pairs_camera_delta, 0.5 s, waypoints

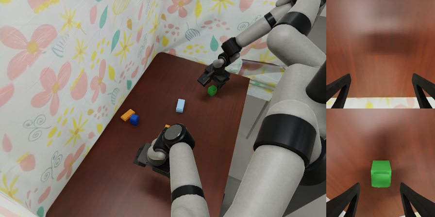R 245 -115 1157, 1 59 80, -63 -62 46, 59. L -18 200 795, 1 60 80, 91 32 -25, 89. Camera 930, 0 -59 -81

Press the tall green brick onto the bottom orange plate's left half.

R: position x=-2 y=+9 z=+16 rotation rx=+0.1 ry=-0.1 rz=+0.1 grip=-4
